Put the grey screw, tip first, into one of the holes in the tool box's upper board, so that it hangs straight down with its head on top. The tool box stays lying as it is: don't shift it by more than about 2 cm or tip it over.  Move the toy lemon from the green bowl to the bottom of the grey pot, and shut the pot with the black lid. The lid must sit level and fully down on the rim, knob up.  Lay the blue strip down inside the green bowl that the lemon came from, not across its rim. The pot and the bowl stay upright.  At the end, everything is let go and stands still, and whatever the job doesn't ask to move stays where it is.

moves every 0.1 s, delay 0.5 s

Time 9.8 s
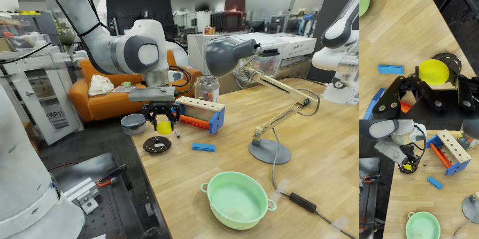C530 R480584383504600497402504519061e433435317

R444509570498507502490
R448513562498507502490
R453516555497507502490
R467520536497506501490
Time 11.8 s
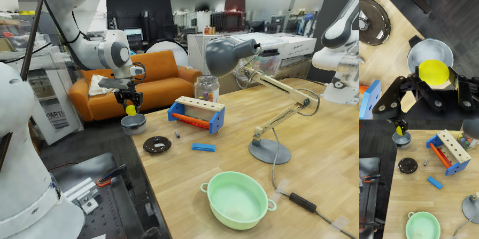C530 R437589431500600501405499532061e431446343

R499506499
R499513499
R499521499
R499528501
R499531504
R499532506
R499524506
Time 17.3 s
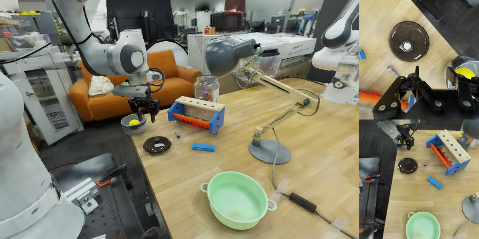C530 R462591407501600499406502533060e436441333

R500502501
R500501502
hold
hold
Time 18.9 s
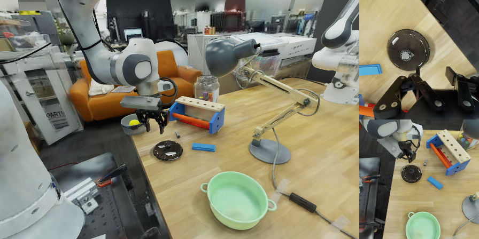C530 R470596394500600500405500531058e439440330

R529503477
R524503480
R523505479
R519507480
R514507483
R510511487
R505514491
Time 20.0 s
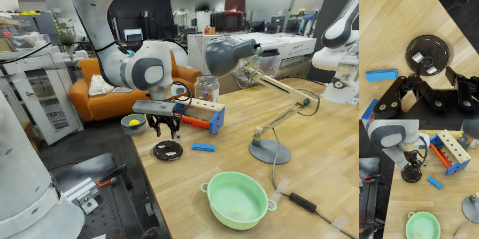C530 R483598386500600500405500532058e443441330

R502509497
R502508497
R502508498
R502508498
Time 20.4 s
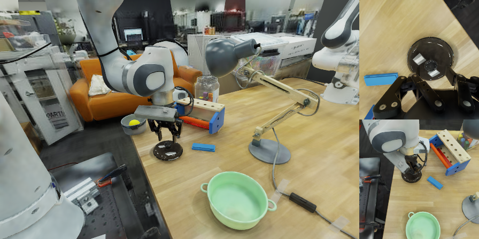C530 R483602385500600500405500532058e446443332

R503506499
R503504499
R503502499
R503501499
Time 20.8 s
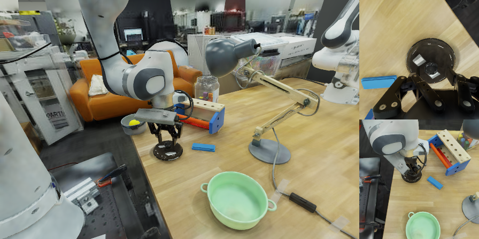C530 R483604385500600500405500532058e447444334

R503500499
R502500499
hold
hold
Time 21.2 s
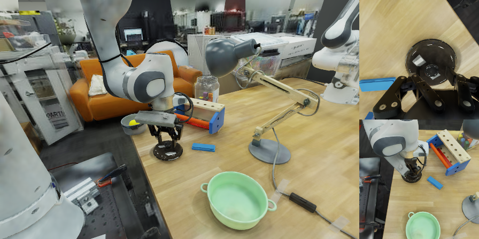C530 R483606385499600500405499532058e448445335

hold
hold
hold
hold
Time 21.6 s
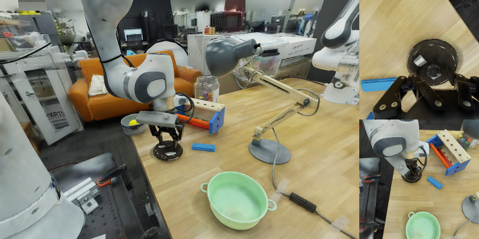C530 R484606384500600500405500532058e448445335

hold
R501500500500500500460
R500500500500500500460
R500500500500500500460
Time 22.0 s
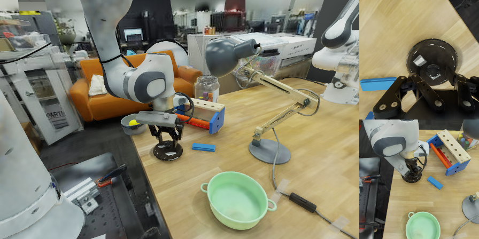C530 R483606384500600500405500531058e448445335

R500500500500500500460
R500500500500500500465
R500500500500501500471
R500500500500501500471
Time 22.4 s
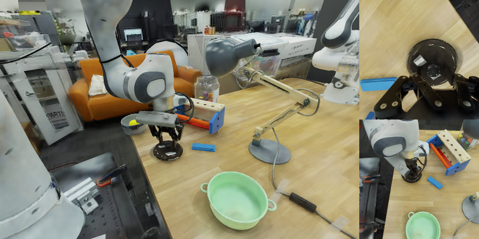C530 R483606384500600500405500531045e448445335

R500500500500501500471
hold
hold
hold
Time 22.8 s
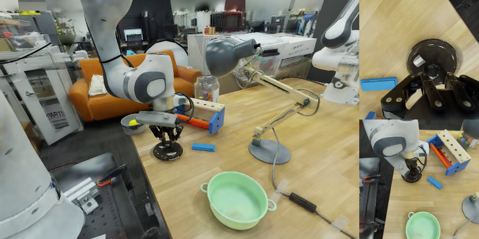C530 R483606384500600500405500531029e448445335

hold
R500493500
R500486500
R500468500
R499451500
R487435508500500499490
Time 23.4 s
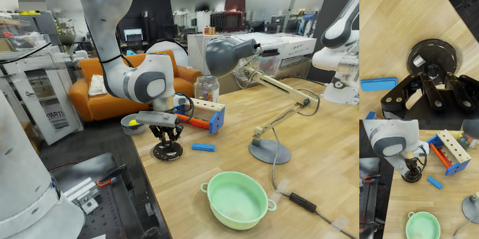C530 R483606384500600500405500532029e448445335

R475426517
R457435530500500498490
R444447539499499498490
R436466546498499498490
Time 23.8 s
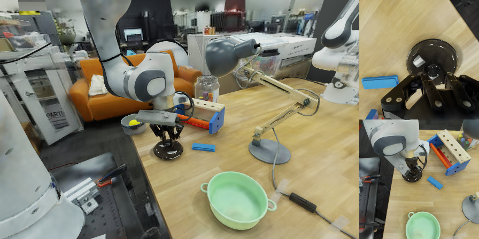C530 R484603385501600500405501532029e445443332

R435480549498500498490
R438490552
R441496553498500499490
R444501554497500499490
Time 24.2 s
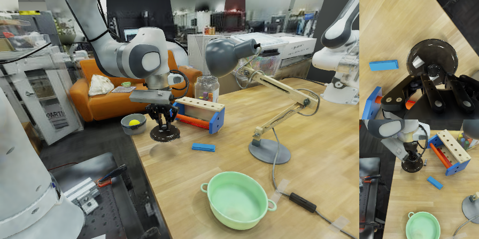C530 R479587393503600502405502532029e437438325

R445505555497500499490
R451509550497500499490
R457512544497501499490
R471515530496501499490
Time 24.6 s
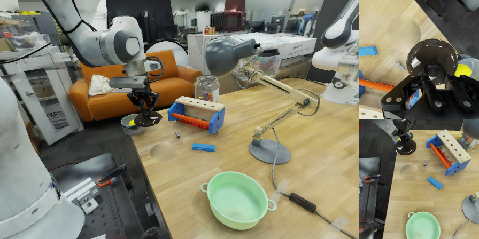C530 R460580409506600503405505532029e431437324

R481517520496500500490
R491512510496500500490
R496507504497500500490
R498501501
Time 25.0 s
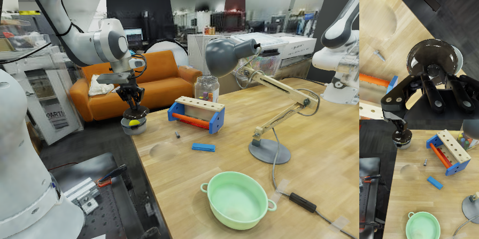C530 R442581426508600504405506531029e430441334

R498498499
R498497498
R498497498
R498497497
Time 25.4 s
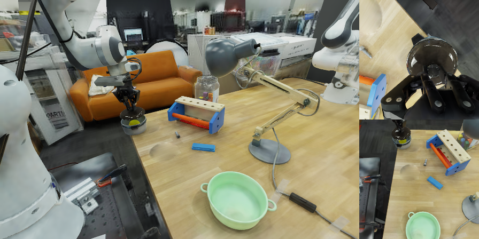C530 R438585431508600503405506532029e431444340

R498497498
R499498498
R500498498
R501499498
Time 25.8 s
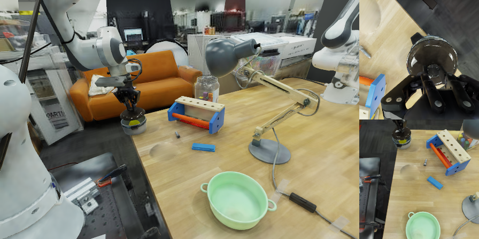C530 R438586432508600502405506532029e431445341

R501499499
hold
hold
hold
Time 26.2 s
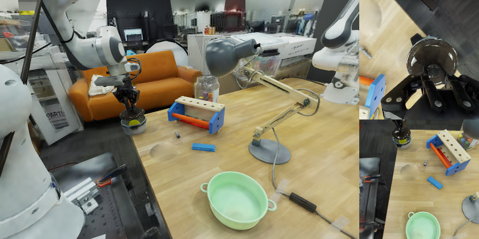C530 R437586432508600501405507531029e431444341

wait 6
R500505499
R499509500
R499514500
R499517500
R499517502501500501490
R500518503
R500518504
R500516505
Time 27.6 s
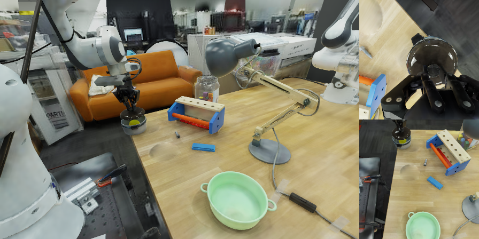C530 R438586431508600501405508532029e431444341

R499516505
R499515505
R499513505
R499511505
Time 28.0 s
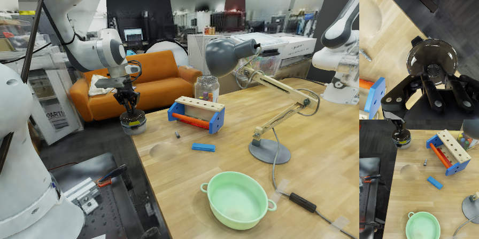C530 R437588430508600499406508532029e431445343

R499509506
R499508506
R499507504
R499506502
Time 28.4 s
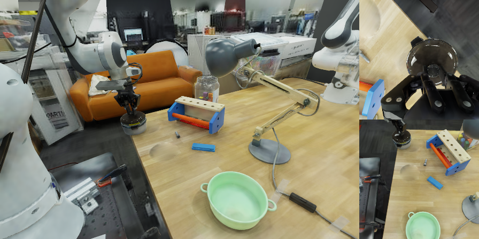C530 R438590430508600499406507532029e432446344

R500503501
R499503500
R499503500
R499502500
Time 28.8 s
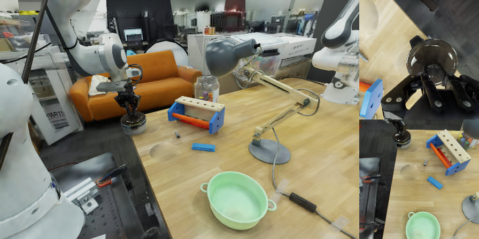C530 R437592431508600501405507532029e432447345

R499502500
R499502500
R499502500
R499502500
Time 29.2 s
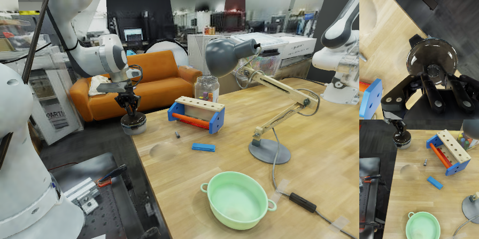C530 R437592431508600502405507532029e432447345

R499502500
R499502500
R500502500500500501526
R499502500500500501526
R499502500500500501526
R500500499500500500519
R501496500500500500509
R502495500
R502494501
R502494501
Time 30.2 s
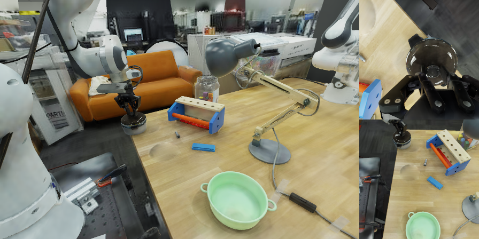C530 R437593431507600502405506532042e432447346

R502495501
R501495500
R500495500
R500497500
R499490499
R499483498
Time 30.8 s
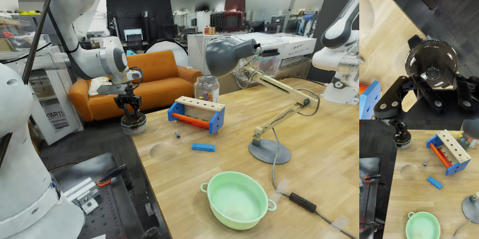C530 R437594431507600502405506532056e433448346

R505470493499509500500
R512459487500518499500
R532466476501528498500
R548477464501535498500
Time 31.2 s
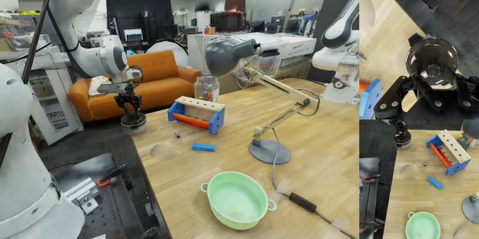C530 R438593432507600503405506532056e432447345

R564494453501539498500
R572506448502540499500
R575513448503540499500
R574517452504539498500
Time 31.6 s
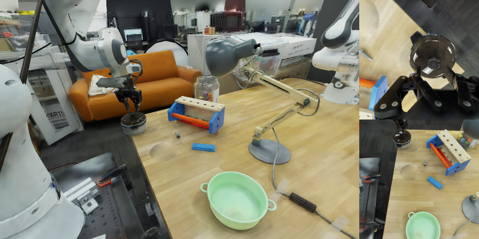C530 R440585432508600503409506541056e432445341

R574518454504538498500
R573519456504537497500
R574521458504537497500
R575524459504537497500
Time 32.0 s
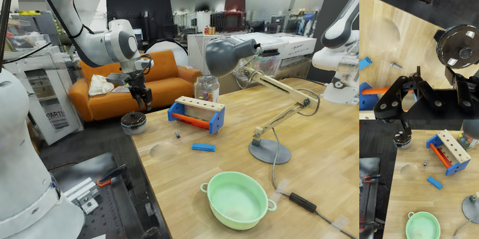C530 R460582421512599501430507571056e433441334

R576528460504536497500
R576531462503536497500
R569534468503532497500
R562536476503529498500
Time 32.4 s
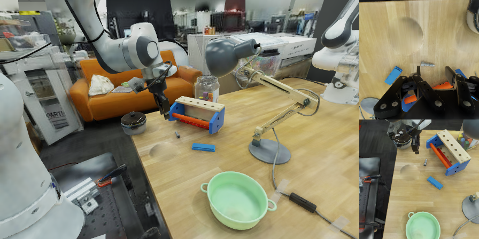C530 R483585407513599500463505593056e438441332

R544536487502520498500
R530534495501514499500
R516526502501508499500
R509518505501505499500
